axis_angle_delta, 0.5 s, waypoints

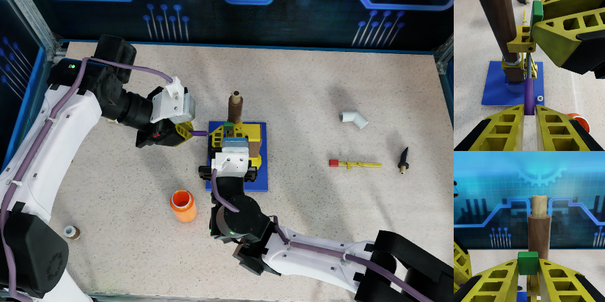R 344 39 252, 99 3 11, 3 -100 -1, 17. L 356 120 223, 2 -75 -66, -100 -3 1, 9. Camera 34 34 826, 43 1 -90, 4 -100 1

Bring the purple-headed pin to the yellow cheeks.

right position: 0.0 0.1 0.0; rotation: 0.54 0.67 0.52 0.2; gripper: 0.0
left position: -0.1 -0.8 0.1; rotation: 0.36 0.88 -0.32 0.5; gripper: 0.0
